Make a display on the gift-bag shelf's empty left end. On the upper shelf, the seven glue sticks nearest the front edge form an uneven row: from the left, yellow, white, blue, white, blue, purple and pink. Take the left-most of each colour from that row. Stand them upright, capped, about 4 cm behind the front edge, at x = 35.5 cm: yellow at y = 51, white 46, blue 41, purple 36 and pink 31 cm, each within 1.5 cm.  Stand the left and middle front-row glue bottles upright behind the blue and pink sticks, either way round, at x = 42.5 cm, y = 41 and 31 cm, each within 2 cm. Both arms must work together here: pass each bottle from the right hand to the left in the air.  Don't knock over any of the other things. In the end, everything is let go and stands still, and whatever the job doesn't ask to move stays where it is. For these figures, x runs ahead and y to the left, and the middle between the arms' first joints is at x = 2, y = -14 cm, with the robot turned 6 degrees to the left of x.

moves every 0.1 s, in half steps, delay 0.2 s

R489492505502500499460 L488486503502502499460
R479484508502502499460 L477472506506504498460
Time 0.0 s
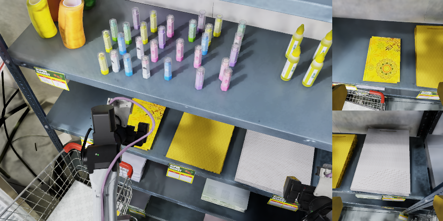C555 R597707336517554582598502479094 L470711385519559579598498479094

R472476512504502499479 L458444512512510499466
R474464511507508496500 L450416516520518497486
R484456509511512495500 L447394517524526497492
R490452509515516494500 L452392515526532497500
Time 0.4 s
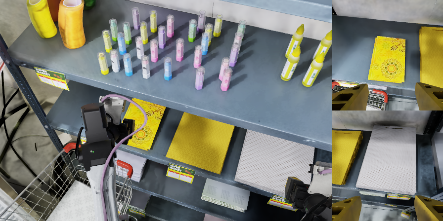C555 R592707338512557581599503483055 L461706387517557580598496482042

R496452507515520494500 L458394514526536495500
R493450510515518496500 L461400511526538495500
R494448510515518496500 L469406509523536494500
R499448511516520498500 L473412508521534494500
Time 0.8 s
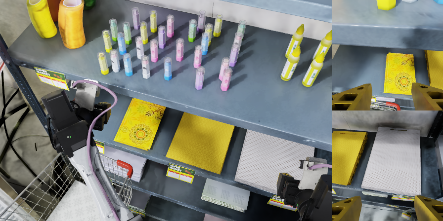C555 R587705339512556582599501484055 L448692391522549585597498477041

R497450513516520498500 L492424515519536493500
R496452516514520498500 L501434525516538491500
R492450515515522500500 L521458530512538490500
R492450515515522500500 L531476529508534492500
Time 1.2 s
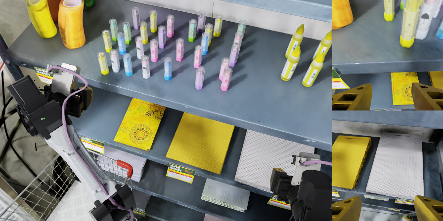C555 R581700342513553583599500484055 L439677396534539585593500463041

R489450513515524500500 L533490514504524493500
R487452512515524500500 L530488502505518495500
R475444515514524498500 L520486497505512496500
R468438519516524498500 L515486496505510496500
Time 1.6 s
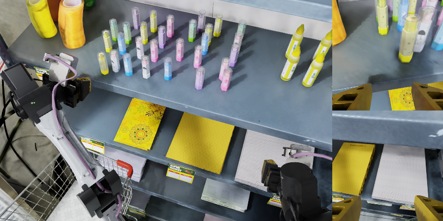C555 R574694345515550585599500483055 L441676400544537582589498454041

R456426527518526499500 L512490499503508497500
R448420529520528498500 L510492499503506495500
R446418530520528498500 L508494500501506496500
R450422529520526497500 L506496500
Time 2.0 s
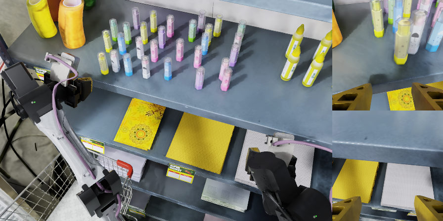C555 R562685351518546587598499480055 L442674399546536581588499452041

R470430540519528495500 L504498501
R485430550519530495500
R521444567517534495500
R547462580513534496500
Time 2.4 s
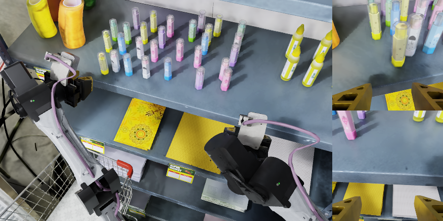C555 R550676358525541588596498473055 L442674399548535581587498450041

R578482593509536495500
R584482601510534497500
R575486606508528500500
R565490606507524502500
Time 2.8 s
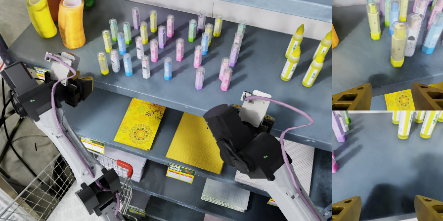C555 R561673373547537580587496451055 L443674399548535580586497450041

R544488585507516502500
R532486564507510502500
R515484533507502502500
R504480513509500502500
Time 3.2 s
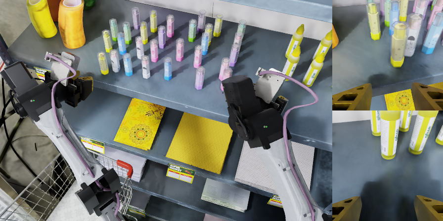C555 R571675387558537573580496440055 L443674399548535580586497450041

R497480505509498502500
R499482502507500502500
R501484502507500502500
R500484500507500502500
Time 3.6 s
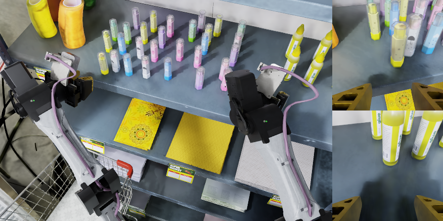C555 R572675390558536573579496439055 L443674399548535580586497450041

R501488502
R500490500
R500492500
R500496500
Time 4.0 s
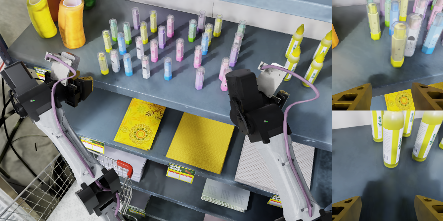C555 R572674390557535574579498439055 L443674399548535580586497450041

hold
hold
hold
R508502508500502500511 L504500501501504502512
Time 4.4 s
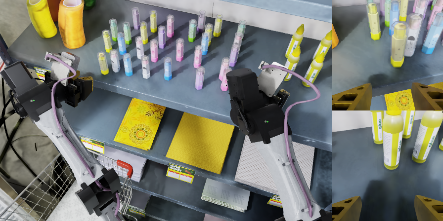C555 R572673390557535574580499439055 L443674399548535580586497450041

R517502518500504500511 L507500504501508502512
R525504528500506500507 L515500508500512500507
R527508536498506501500 L517502510499514498500
R523514539 L525504516499514498500
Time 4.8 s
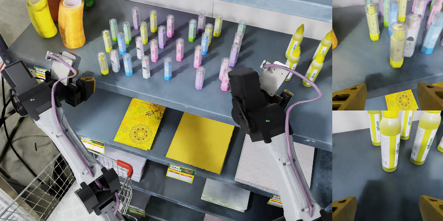C555 R574672391558534574578499438065 L443674400549535580585499448052

R521514540498502499500 L529502521501514498500
R520514540 L532498526501510498500
R520514540 L528496532501506498500
R518516543 L520496534
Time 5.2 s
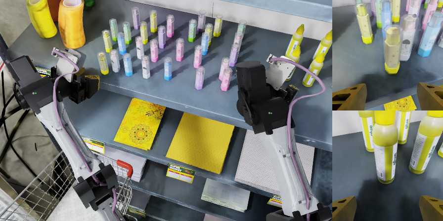C555 R579673397561534571576499435065 L448675403555536575581498441052

R518516543 L512502534
R516518541 L505506532
R513520538 L502506529499494498500
R509516533 L501502525500494500500
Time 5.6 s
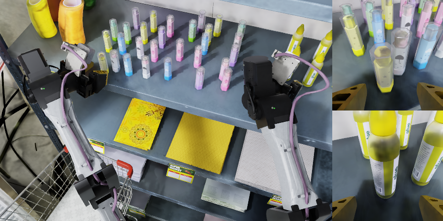C555 R583675402562534571575499434065 L453674408558535574579498439052

R508512527 L502502520500494500500
R507512525 L503496518
R509512525 L505498517
R509510525 L505498517
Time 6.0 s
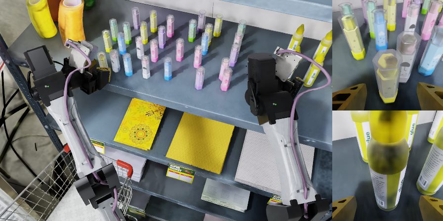C555 R585676405562534571576499435065 L454675410557535574580497440052

R508510523 L505500517
R508508523 L500500515
R508508523 L496500509
R505508519 L493500506
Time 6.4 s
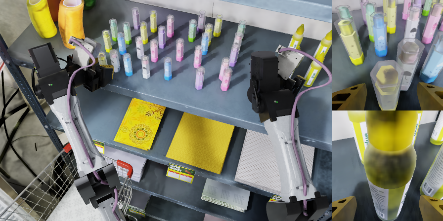C555 R587677407562535571576498435065 L456675413557535574580497440052

R500508515 L493502506
R502506508499498502494 L495502504500496500494
R507506502499500502494 L495502504500496500494
R507506502499500502460 L497500503501498502463
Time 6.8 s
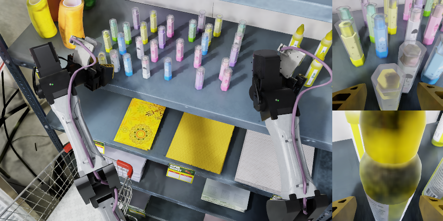C555 R588677408561535571576498435063 L455675413557535575580498440050

R505508503498500501460 L498496501502498501466
R501508502498498501477 L499494498502500501482
R501508502498498501491 L501494498502500501490
R501508502498498501491 L501494496502500501490
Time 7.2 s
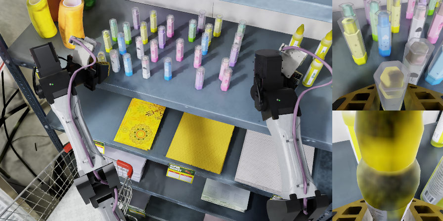C555 R589677409561535571576499435028 L455676414556536575581497441023

R501508502498500501491 L501494496502500501491
R498490499 L500478494
R494472493 L497460490
R493456491 L496446487
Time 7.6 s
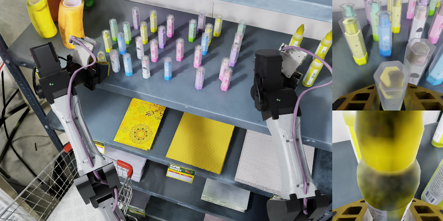C555 R589677409561535571576499435028 L455675414556535575581498441023

R492452488 L493454490
R494476487494500500490 L491492496488502493490
R495504489489500499490 L492520500483502490490
R495524491485500498490 L498534501482502488490
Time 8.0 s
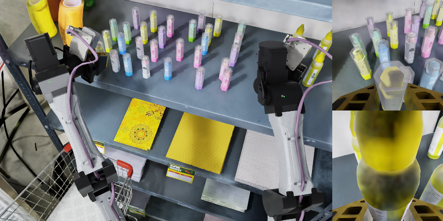C555 R589666408561531573576503435028 L455662412553532578581507442023

R493520498489500499490 L498526501487504491490
R494514500 L498520501492504494490
R494508500 L498514501495504495490
R494506500 L497512503495502495490
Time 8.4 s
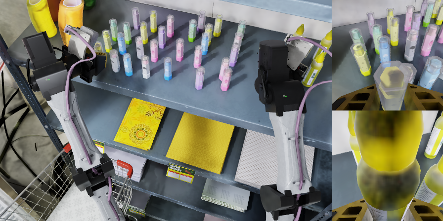C555 R589668407561535571576498435028 L455664412555535576581500442023

R494504500 L497510505
L497506505
hold
L501494498
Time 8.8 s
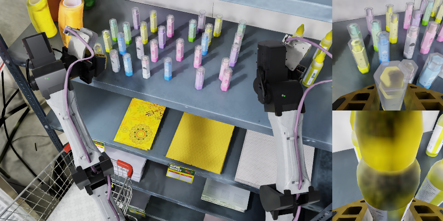C555 R588669407560536571577498436028 L454667412556536575581496441023

L501492498
L501496498
hold
hold
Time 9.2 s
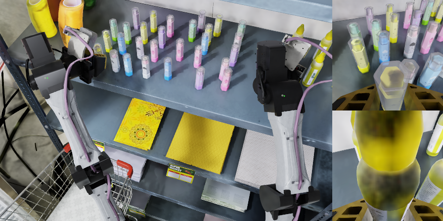C555 R588669407560536571577499436028 L454666412556535575581497441023

hold
hold
hold
hold
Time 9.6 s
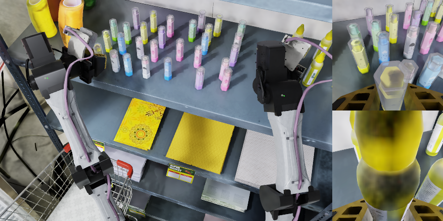C555 R588669407561536571576498435028 L454666412556536575581497441023

L499494498
L501494498
L501494498
R490498488 L492492486
R478496475 L482490474502498501490
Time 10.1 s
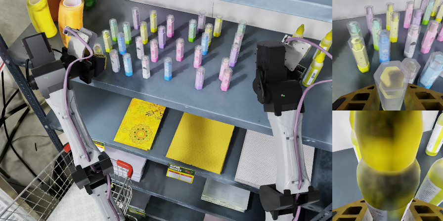C555 R588669407561536571576498435028 L454667413556536575581496441023

R468490453502496501490 L470490461502494501490
R465468427509492504490 L465498456498490499490
R472450406516488504490 L455504444495484497490
R478438400520486505490 L448502433497478497490
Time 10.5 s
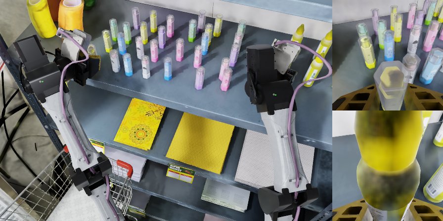C555 R582676405559541569578491439028 L448665408552535578584500445023

R474444393520478505490 L446512434497478497490
R465456389516470506490 L451520445499478496490
R451466375512460505490 L462534467499484498490
R439466363510454506490 L467544484502488499490
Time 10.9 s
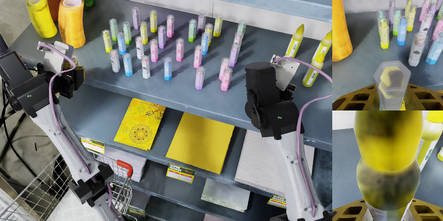C555 R577672388552538576584494446028 L438666397540536585591498458023

R438472366510452506490 L471548500503490503490
R444480372505454503490 L471552508505492503490
R456502394500460500490 L473556514505490505490
R463516411495462497490 L469560515505488505490
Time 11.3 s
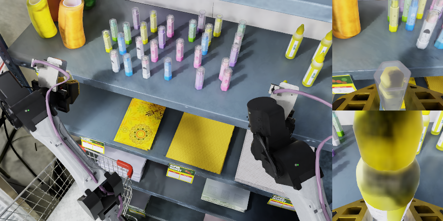C555 R567666367530534589595500468028 L434676394535536586593495464023

R473536433495466495490 L467568515504484505490
R479542446497466497490 L461572517504482507490
R482554459498464499490 L455582519504480505490
R476552473503458503490 L452586520504480507490
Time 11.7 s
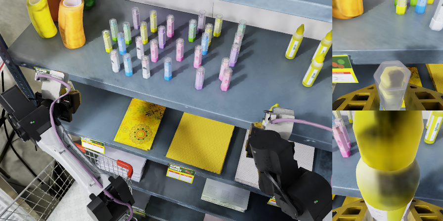C555 R561670356515535592599498485028 L432687395532536588594495467023

R470552481504452507490 L448590523504478507490
R463550487507450509490 L448592523504476507490
R457540489508446508490 L447588527505476509490
R451536487510444507490 L444584530505476509490
